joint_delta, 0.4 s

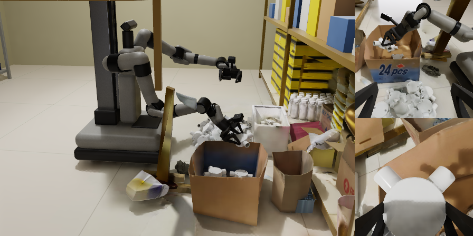R joints -5 -9 25 -106 7 64 -4, 596 -298 235, 77 -3 -64, -29 -90 -31, 63. L joints -53 31 -35 -55 42 -7 -97, 539 105 425, -22 -94 -28, -98 21 4, 88. Camera 462 -1811 885, -11 93 -34, 99 11 0

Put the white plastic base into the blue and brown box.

R501496516547463471551460 L500500500500503499498502
